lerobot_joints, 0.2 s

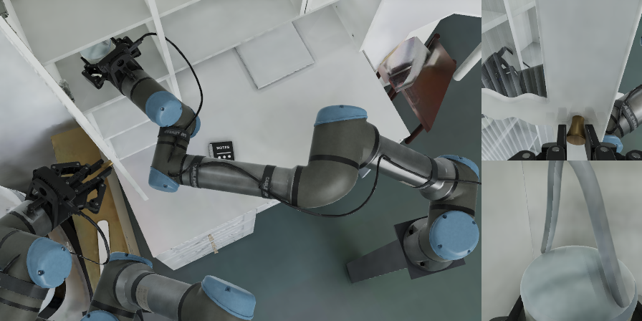R joints -26 -146 -46 -14 58 14, 688 294 629, 83 43 -34, 46 -89 0, 84. L joints -33 -49 -96 -153 39 125, 314 314 829, 49 -70 -53, -82 -57 0, 20. Camera -47 116 2037, 24 -7 -97, -27 -96 0
{"right_j1.pos": -26.4, "right_j2.pos": -145.9, "right_j3.pos": -45.7, "right_j4.pos": -14.2, "right_j5.pos": 57.7, "right_j6.pos": 14.4, "right_grip.pos": 96, "left_j1.pos": -33.3, "left_j2.pos": -49.4, "left_j3.pos": -95.6, "left_j4.pos": -153.2, "left_j5.pos": 38.7, "left_j6.pos": 124.8, "left_grip.pos": 22}

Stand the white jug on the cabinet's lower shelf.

{"right_j1.pos": -26.4, "right_j2.pos": -146.0, "right_j3.pos": -46.1, "right_j4.pos": -13.8, "right_j5.pos": 57.7, "right_j6.pos": 14.4, "right_grip.pos": 77, "left_j1.pos": -33.3, "left_j2.pos": -49.4, "left_j3.pos": -95.6, "left_j4.pos": -153.2, "left_j5.pos": 38.7, "left_j6.pos": 124.8, "left_grip.pos": 6}
